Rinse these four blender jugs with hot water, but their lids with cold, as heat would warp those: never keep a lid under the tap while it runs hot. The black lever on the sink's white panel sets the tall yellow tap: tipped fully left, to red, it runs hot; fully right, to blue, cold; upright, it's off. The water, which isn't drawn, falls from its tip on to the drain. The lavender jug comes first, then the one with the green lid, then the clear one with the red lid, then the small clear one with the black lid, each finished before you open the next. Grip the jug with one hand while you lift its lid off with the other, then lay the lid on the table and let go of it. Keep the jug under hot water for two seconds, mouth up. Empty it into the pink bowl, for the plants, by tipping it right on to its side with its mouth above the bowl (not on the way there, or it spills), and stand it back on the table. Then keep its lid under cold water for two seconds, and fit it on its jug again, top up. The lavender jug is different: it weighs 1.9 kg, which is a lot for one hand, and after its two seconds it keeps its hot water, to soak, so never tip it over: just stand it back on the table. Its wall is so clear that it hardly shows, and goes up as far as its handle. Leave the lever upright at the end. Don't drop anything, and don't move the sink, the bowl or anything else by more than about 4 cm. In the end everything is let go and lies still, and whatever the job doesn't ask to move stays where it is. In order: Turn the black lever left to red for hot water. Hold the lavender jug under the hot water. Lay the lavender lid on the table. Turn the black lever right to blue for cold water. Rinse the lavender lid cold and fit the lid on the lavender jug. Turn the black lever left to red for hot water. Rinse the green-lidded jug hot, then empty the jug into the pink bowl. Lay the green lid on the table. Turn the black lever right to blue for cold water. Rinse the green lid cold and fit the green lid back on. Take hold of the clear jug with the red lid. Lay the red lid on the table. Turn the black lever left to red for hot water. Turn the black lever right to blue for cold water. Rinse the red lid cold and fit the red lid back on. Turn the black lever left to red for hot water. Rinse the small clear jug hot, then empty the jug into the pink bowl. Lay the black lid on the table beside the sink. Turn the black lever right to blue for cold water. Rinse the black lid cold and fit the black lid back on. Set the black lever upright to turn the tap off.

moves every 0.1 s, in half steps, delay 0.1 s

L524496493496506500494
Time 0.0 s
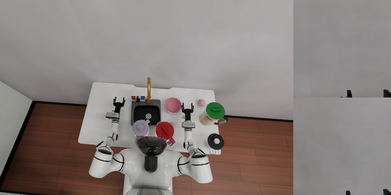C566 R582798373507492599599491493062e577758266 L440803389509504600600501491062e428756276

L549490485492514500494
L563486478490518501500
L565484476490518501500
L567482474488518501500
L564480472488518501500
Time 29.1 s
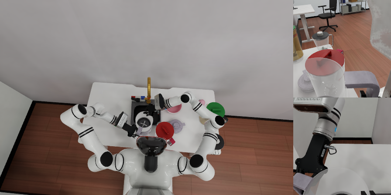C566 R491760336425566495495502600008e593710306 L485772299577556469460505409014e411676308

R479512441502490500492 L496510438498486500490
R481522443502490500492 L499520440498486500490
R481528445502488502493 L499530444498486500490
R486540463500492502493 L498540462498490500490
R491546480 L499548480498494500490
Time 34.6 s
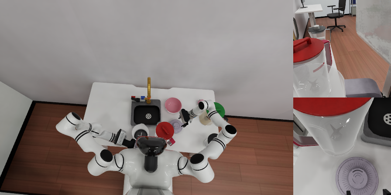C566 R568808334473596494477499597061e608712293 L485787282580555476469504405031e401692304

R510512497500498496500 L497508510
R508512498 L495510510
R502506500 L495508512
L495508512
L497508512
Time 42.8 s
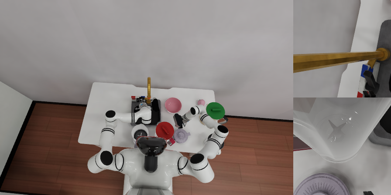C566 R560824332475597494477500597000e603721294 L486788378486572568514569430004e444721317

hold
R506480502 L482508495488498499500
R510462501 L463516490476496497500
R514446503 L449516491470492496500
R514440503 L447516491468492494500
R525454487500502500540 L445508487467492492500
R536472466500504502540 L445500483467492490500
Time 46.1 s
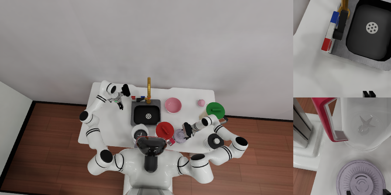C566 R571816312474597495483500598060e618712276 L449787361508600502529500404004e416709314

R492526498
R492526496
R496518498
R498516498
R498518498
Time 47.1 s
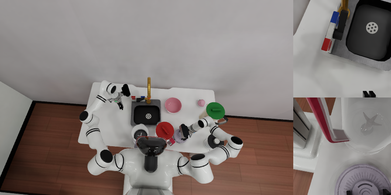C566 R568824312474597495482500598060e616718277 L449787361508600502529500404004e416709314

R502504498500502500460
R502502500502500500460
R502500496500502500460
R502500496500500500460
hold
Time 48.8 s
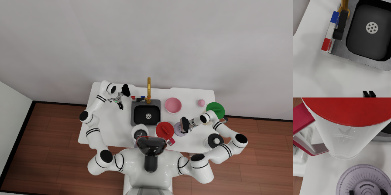C566 R566807325474596504494494600050e617709281 L449787361508600502529500404004e416709314

R464478566506512506490
R457480559506512508490
R453478555504514508490
R447480551504512508490
R443480549505512510490
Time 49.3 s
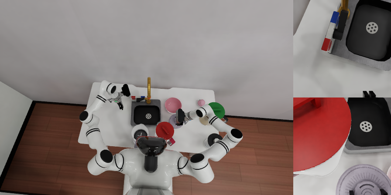C566 R555802339469594512507490599050e612710288 L449787361508600502529500404004e416709314

R440482544503510510490
R438482542503510510490
R432482536501510510490
R432484530499510512490
R429482524499510512490
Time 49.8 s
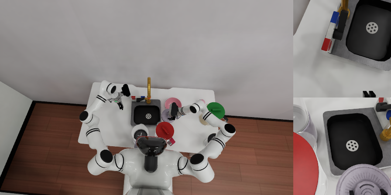C566 R538798348461591515519491598050e605712296 L449787361508600502529500404004e416709314

R429484520499510512490
R425482518499508512490
R429484516497508510490
R455488513498504506490
R463490510500504506490
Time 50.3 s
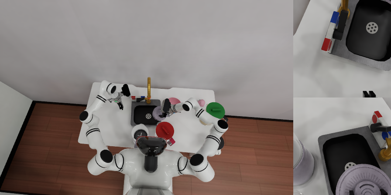C566 R523795351456588516525495597050e599714301 L449787361508600502529500404004e416709314

R460490508498506508490
R452488507498504508490
R470492506498504504490
R476492505500502504490
R478494505500502504490
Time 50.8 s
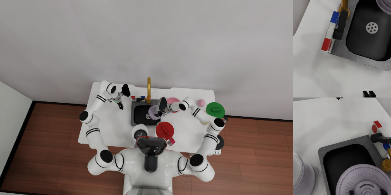C566 R516793352452586516529498596050e595715303 L449787361508600502529500404004e416709314

R476494505498502504490
R480494507
R482494505500504504490
R482494503
R482494501
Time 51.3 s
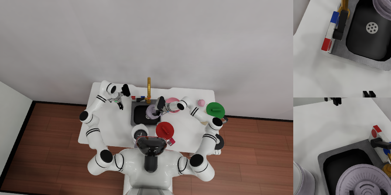C566 R512792353451585517531499595050e593715304 L449787361508600502529500404004e416709314

R484496501498500502490
R490498501
R496498502
R496496502
R496496502
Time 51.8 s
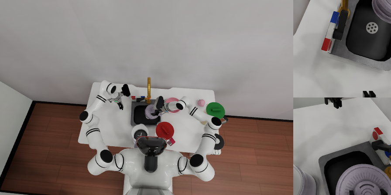C566 R510792353450585516531500595050e592715305 L449787361508600502529500404004e416709314

hold
hold
hold
hold
hold
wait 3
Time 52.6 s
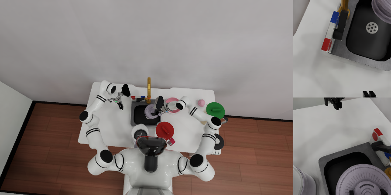C566 R510791354450585516531500595050e592715305 L449787361508600502529500404004e416709314

hold
hold
hold
hold
hold
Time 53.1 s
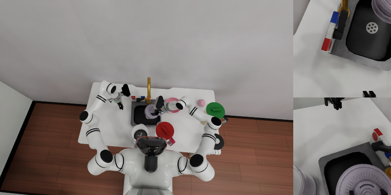C566 R510791354450585516531500595050e592715305 L449787361508600502529500404004e416709314

hold
hold
hold
hold
hold
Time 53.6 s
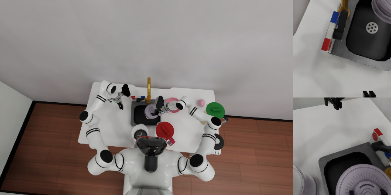C566 R510791354450585516531500595050e592715305 L449787361508600502529500404004e416709314

hold
hold
hold
hold
hold
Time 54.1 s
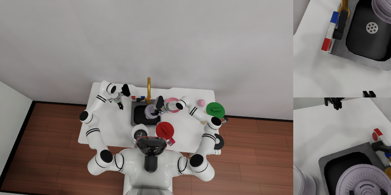C566 R510791354450585516531500595050e592715305 L449787361508600502529500404004e416709314

hold
hold
hold
R505474490500494498490
R509448481502490496490
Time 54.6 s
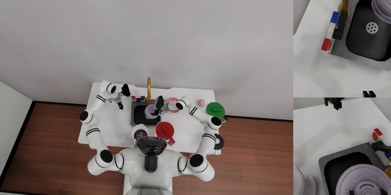C566 R510790352450585515530501595050e592713305 L449787361508600502529500404004e416709314

R509434479504486494490
R511436475502484492490
R506436474502482492490
R500436474503480490490
R496438472503480488490
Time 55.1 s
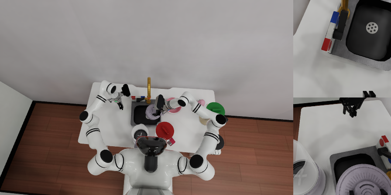C566 R512774346454588510516497599050e592703307 L449787361508600502529500404004e416709314

R496440470503480488490
R492442468503478486490
R488444465503478484490
R482448461503478484490
R482456459503478482490
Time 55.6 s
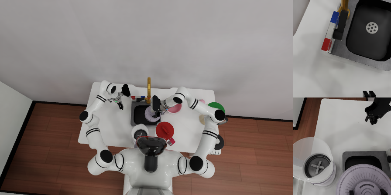C566 R509759337465594504495494600050e584690311 L449787361508600502529500404004e416709314

R477462453501476480490
R473468449501476480490
R473480445503476480490
R473490445503476478490
R486498465501484486490
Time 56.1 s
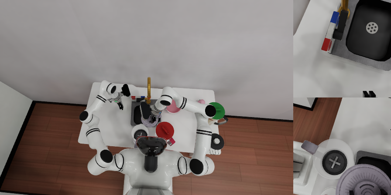C566 R502752324481598500473495596050e569681313 L449787361508600502529500404004e416709314

R488500471501488488490
R490502471501488486490
R482500465501486488490
R493502480501492490490
R495502484502494492490
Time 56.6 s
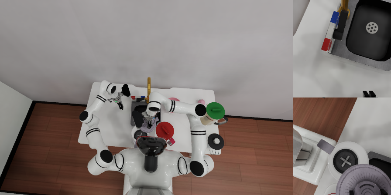C566 R498752316490600499462497592050e558678313 L449787361508600502529500404004e416709314

R495504486502494492490
R495504484502494494490
R497502486502496494490
R497502488502496494490
R495502488500494494490
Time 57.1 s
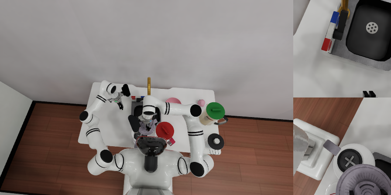C566 R496752312495600500457498590050e552676312 L449787361508600502529500404004e416709314

R497502490500496494490
R500502494
hold
R504502502
R504502502
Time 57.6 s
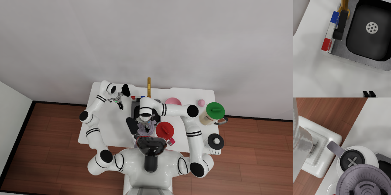C566 R495752311497600499455499589050e549676311 L449787361508600502529500404004e416709314

R504502502
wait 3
R484504493
R465506484
R451512477
R449516477
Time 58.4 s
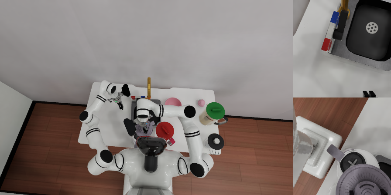C566 R490753308498600500456500590050e545677310 L449787361508600502529500404004e416709314

R467520486
R484520495
R496520500
R498522500
R490516497
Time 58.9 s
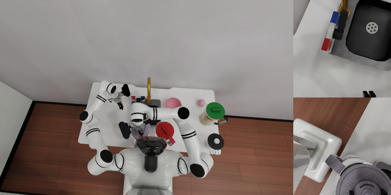C566 R485758306498600500456499590050e540679310 L449787361508600502529500404004e416709314

R481508491
R486504493496498508490
R498504500493498514490
R506504506491500519490
R506504506491500521490
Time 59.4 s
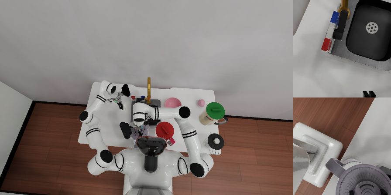C566 R484761306490599496455500589050e544682312 L449787361508600502529500404004e416709314

R506504504491500519490
R504504504491500519490
R502510502495500512490
R502518504496502506490
R500520500
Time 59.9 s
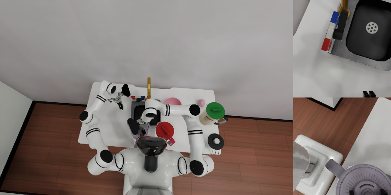C566 R486763307479597490455500590050e556687315 L449787361508600502529500404004e416709314

R500520502498500504490
R500516498
R500514500
R500514500
R500514500498500504490
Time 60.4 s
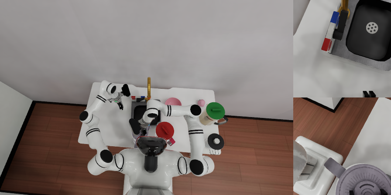C566 R486767307477597489456500590050e558690316 L449787361508600502529500404004e416709314

R500512500
R500506500
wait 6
R498504500
R498510500
R500508500
R500506500
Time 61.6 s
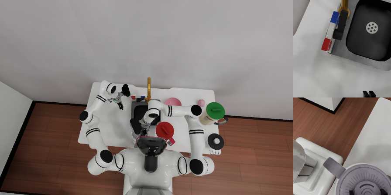C566 R486769307476596488456500590050e559692316 L449787361508600502529500404004e416709314

R500506500
R500506500
R500506500
R500506500
R500506500
R500506500
R500506500500500498514
R500506500500500498512
R500508500500500500511
R504506500
R506506498
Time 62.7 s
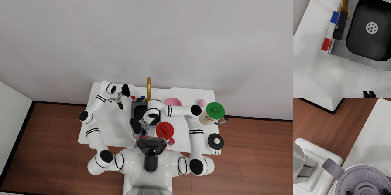C566 R486769307475596488456499590061e559692316 L449787361508600502529500404004e416709314

R506506498
R506506500
R512478501
R518450503
R527444514500508502500
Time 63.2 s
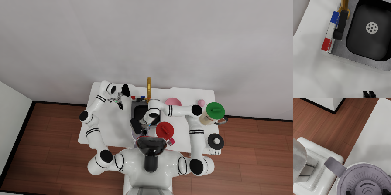C566 R488765307476596488455500589061e563691315 L449787361508600502529500404004e416709314

R537458520500514504500
R555482523498520504468 L521506511506494504540
R562494524496524504468 L541514524515488509540
R568504526496526504478 L562518528523488511540
R564506526496528506495 L564518530525486513521
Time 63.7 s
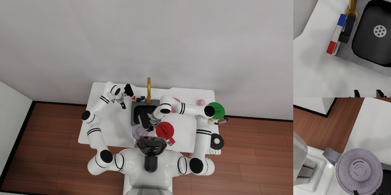C566 R501760313470595491472500596030e578689313 L456789365502599512538510408046e420711315

R566510524496528506500 L566518528527488510509
R566512524498530508500 L566518528529488510500
R566514524500530506500 L566518524531488508500
R565514522500530506500 L570516524532488506500
R565514522500532506500 L567512522534488504500
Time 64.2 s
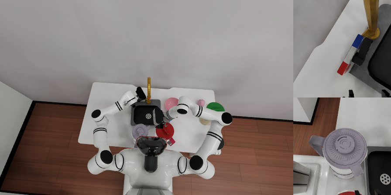C566 R517764319463593498498501600030e598691303 L471793373490592537551537422055e432718317

R567516522500532504500 L567510520534490504500
R565516522502532504500 L565504518536492502500
R567516520502532504500 L563502518536492500500
R567518518502534504500 L557498521536492498500
R567518518502534504500 L553494523536492496500
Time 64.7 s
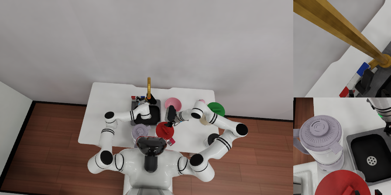C566 R534768324461592511527500596030e613692289 L487794379485576564559559444055e446724316

R567520516504534504500 L534508530526496496500e542500498
R567520516504534504500 L516524535514500499500e528488502
R567522512504534502500 L496528542506500502500
R567522514504534502500 L492532541
R567522512504532502500 L495520522
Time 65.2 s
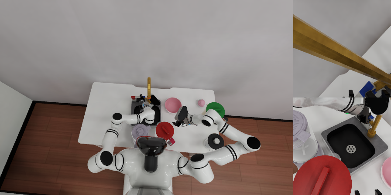C566 R551774328464590525555499584030e621691272 L490799388485567573561564453055e452725315

R569522510504534504500 L498506506e510480507
R569522508506534504500 L486490501500500492500e469470518
R569524508506534502500e507482448 L468474506501502484500
R569522508506534502500e503482454 L452472503501500476500
R570522502506534502500 L450474499500500470500
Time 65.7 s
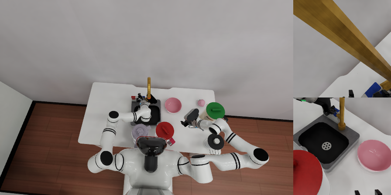C566 R569780331471587540578497563030e624689258 L486797389493569572568556453055e442722316

R570522500506534502500 L444476501500498468500
R570518500506534502500 L442482501500498466500e382480475
R570516500508534504500 L440492501500500464500e386484463
R568516500510534503500 L440500501500500466500
R570516496510534503500 L442512501500498470500
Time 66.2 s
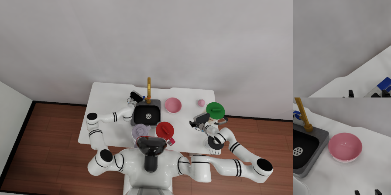C566 R589785330485583554595496532030e624692243 L473793389517567572583530453056e414719309

R570512496512534501500 L450520501500498474500
R572510494512536501500 L454524499499498478500
R572508492512536501500 L454526499499498480500
R572508490512538501500 L470516500499498488500e476526461
R573508488512538501500 L482508499e491524475
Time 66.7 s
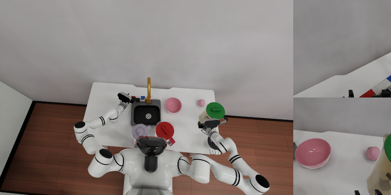C566 R605787329501577564600496503030e620703229 L465797389528563572586517452056e403722300

R569506486514538501500 L492504500
R571504486514538501500 L492504500
R571502486514538501500 L492504500
R571500488516538501500 L492504500
R569500486516540501500 L494504500e501518488
